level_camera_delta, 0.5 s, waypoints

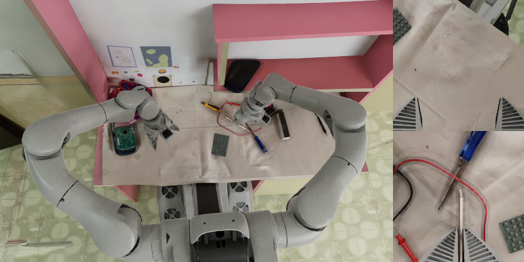R 165 1228 582, -18 97 13, -58 0 -82, 5. L -154 1148 468, 10 99 1, -76 9 -64, 119. Camera 1258, -2 92 40, 100 2 0

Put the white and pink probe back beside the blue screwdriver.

R501508502500500500496 L500500500
